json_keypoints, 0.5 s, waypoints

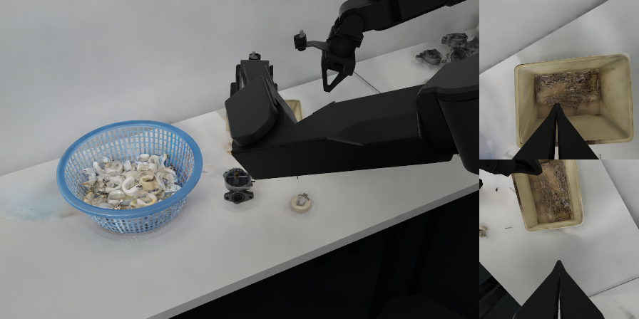R 440 -218 121, 13 18 -97, 50 -86 -9, 0. L 556 -93 59, 25 -33 -91, -81 -59 -1, 0. Camera -98 795 839, 48 -61 -64, -79 -62 0
{"right": {"points": [424.0, -240.0, 237.7, 434.7, -209.6, 121.7, 444.8, -226.7, 119.9]}, "left": {"points": [525.6, -52.6, 168.3, 547.7, -98.8, 59.3, 564.2, -86.7, 59.4]}}

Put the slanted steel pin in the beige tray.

{"right": {"points": [424.0, -240.1, 237.7, 434.8, -209.8, 121.6, 444.8, -227.0, 119.8]}, "left": {"points": [527.3, -69.5, 154.3, 549.1, -117.5, 46.1, 565.4, -105.9, 46.0]}}
